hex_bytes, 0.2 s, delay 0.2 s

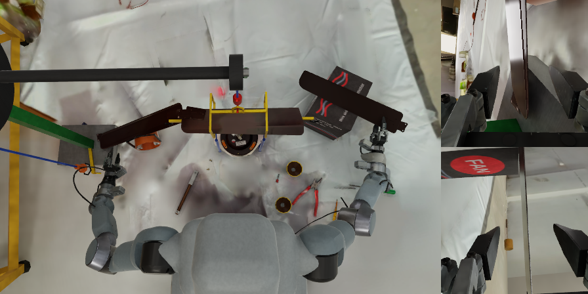R 649 1388 383, 18 -1 98, 6 -100 -2, 56. L -631 1471 263, -3 37 93, 27 90 -35, 49. Camera 1591, -6 98 19, 100 6 0

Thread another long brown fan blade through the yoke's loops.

7F880D83D8008008007C580080080080080080081B
